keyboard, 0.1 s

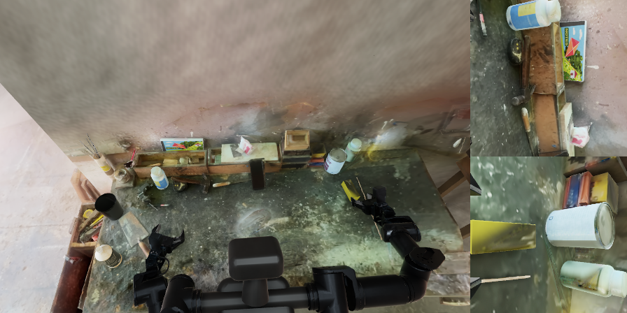R 605 1269 623, -19 58 79, 97 0 23, 84. L -310 1207 456, 22 28 93, 97 1 -23, 107. Camera 1336, -2 82 57, 100 2 0

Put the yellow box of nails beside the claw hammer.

R> a1 f1 w1
